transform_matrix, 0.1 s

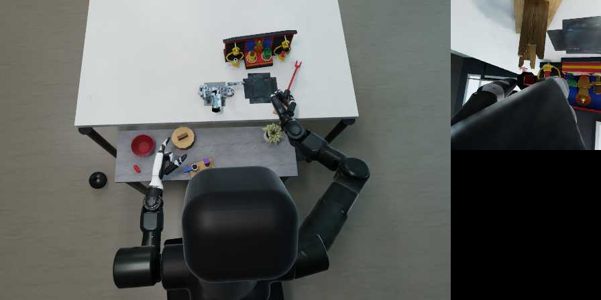R 594 -293 91, 78 -38 -49, 37 92 -11, 20, tips -31 64 206, -24 102 200, -28 70 135, -50 80 129, -71 91 124. L 413 146 74, 68 -68 28, 73 62 -30, 96, tips 2 16 209, -1 134 206, 19 64 148, 41 72 143, 64 83 142. Camera 33 -11 1188, 30 -2 -95, -6 -100 0
right matrix: -0.498 0.374 0.783 0.594 0.095 0.920 -0.379 -0.293 -0.862 -0.115 -0.493 0.091; gripper: 0.020; thumb: -0.031 0.064 0.206; index: -0.024 0.102 0.200; middle: -0.028 0.070 0.135; ring: -0.050 0.080 0.129; little: -0.071 0.091 0.124
left matrix: -0.031 0.730 0.683 0.413 -0.404 0.616 -0.676 0.146 -0.914 -0.297 0.275 0.074; gripper: 0.096; thumb: 0.002 0.016 0.209; index: -0.001 0.134 0.206; middle: 0.019 0.064 0.148; ring: 0.041 0.072 0.143; little: 0.064 0.083 0.142

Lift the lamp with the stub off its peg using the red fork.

right matrix: -0.500 0.381 0.778 0.592 0.098 0.917 -0.386 -0.292 -0.860 -0.117 -0.496 0.083; gripper: 0.000
left matrix: -0.030 0.730 0.683 0.412 -0.404 0.616 -0.676 0.144 -0.914 -0.296 0.276 0.074
